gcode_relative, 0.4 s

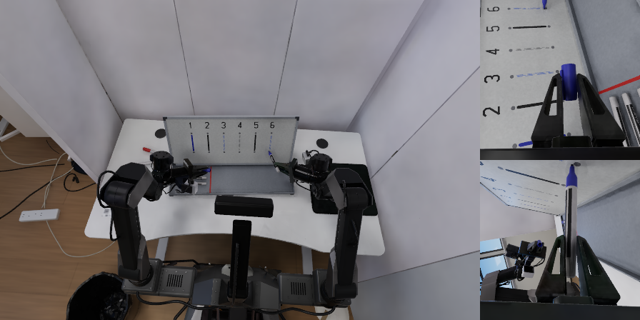R 434 -130 122, 42 86 -29, -18 -23 -96, 12. L 371 160 151, 47 -81 -35, -47 11 -88, 15. Camera -109 5 1059, 51 2 -86, 8 -100 3

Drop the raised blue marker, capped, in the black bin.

T1 G91 G1 X-27.6 Y-2.6 Z6.6 A-1.6 B-3.1 C3.7 S0.0
T2 G91 G1 X0.0 Y0.0 Z0.0 A0.0 B0.0 C0.0 S0.0
